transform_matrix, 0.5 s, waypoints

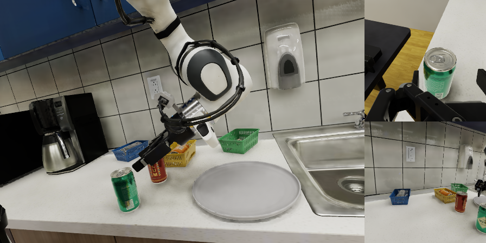R 364 23 121, -30 83 -46, 94 34 0, 79. Camera -39 -269 287, 92 34 -17, 31 -93 -20
matrix: -0.159 0.939 -0.305 0.364 0.432 0.344 0.834 0.023 0.888 0.001 -0.460 0.121; gripper: 0.079

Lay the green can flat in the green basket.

matrix: -0.157 0.939 -0.307 0.347 0.440 0.345 0.829 0.056 0.884 -0.005 -0.467 0.060; gripper: 0.075
